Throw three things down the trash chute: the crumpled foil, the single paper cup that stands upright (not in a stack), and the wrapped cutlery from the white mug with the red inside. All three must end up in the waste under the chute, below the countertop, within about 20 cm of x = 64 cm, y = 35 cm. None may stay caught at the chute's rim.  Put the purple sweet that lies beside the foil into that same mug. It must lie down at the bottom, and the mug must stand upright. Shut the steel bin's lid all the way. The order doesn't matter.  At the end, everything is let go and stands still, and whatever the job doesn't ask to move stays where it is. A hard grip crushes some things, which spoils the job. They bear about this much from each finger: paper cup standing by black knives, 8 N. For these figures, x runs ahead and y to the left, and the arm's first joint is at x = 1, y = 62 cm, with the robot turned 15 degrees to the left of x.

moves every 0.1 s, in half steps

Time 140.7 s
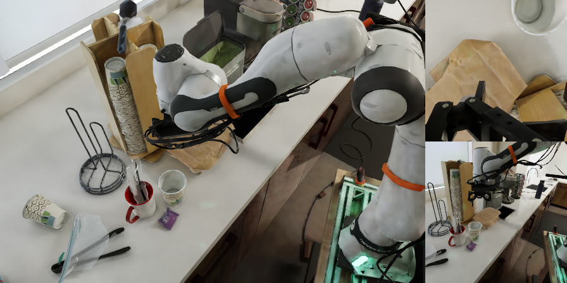C551 R467700415498600505402499481089e573592371

R425484448504488500500
R423490451504488500500
R423494451504488498500
R421498449504488498500
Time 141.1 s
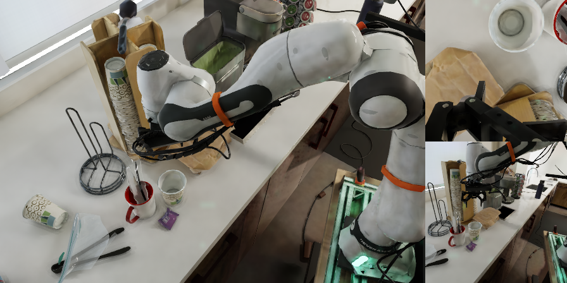C551 R458697405497600506404499473089e570593369

R419498449502488498500
R419500447502490500500
R419502451502490500500
R437504467504494500500
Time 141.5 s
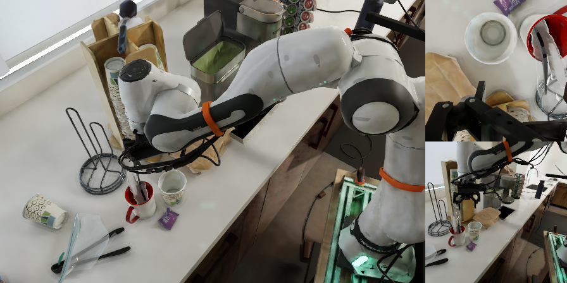C551 R450696396496600506406499465089e565596368

R441506473504494498500
R446506479502496498500
R446504479502496500500
R450506482
